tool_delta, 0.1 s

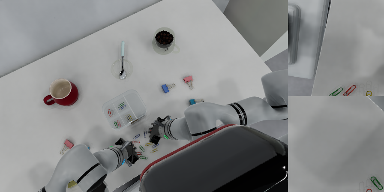R 27 778 128, -31 94 12, -34 1 -94, 6. L -40 764 68, 25 94 23, -68 0 74, 6. Camera 806, 0 95 32, 100 0 0

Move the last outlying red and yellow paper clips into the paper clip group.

R501502508500500500494 L495499515494499483494
